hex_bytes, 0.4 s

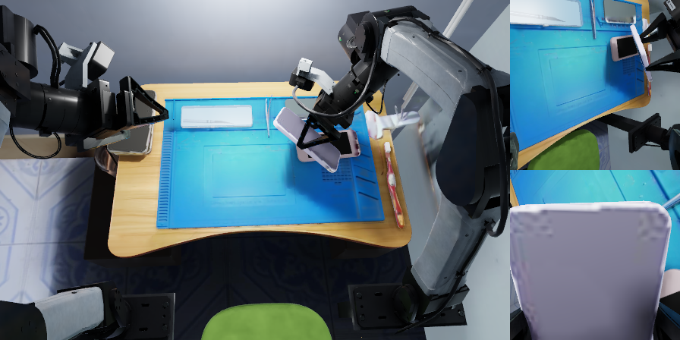R 121 620 329, -56 77 -31, 32 55 77, 78. L -159 492 273, 65 71 25, 74 -67 -4, 98. Camera 723, 3 93 37, 100 -3 0

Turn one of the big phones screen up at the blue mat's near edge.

88C71E81C9F4A0BA429EF7BC88C9A55C7777771000
